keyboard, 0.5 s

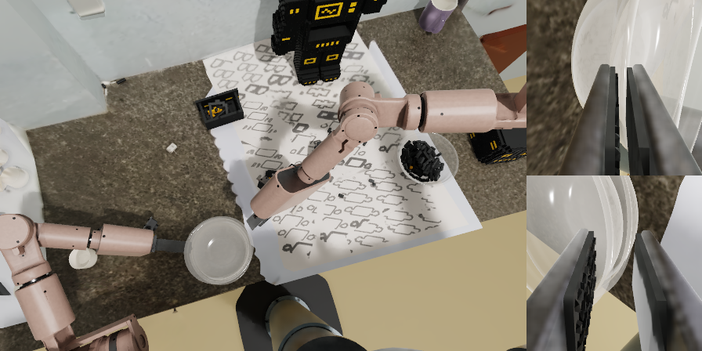R -16 720 117, -52 79 -34, 67 62 41, 15. L -184 773 63, 88 48 -5, 48 -88 0, 3. Camera 833, 0 96 30, 100 0 0

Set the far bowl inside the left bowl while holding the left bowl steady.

R> w1 L> a9 r1 z7
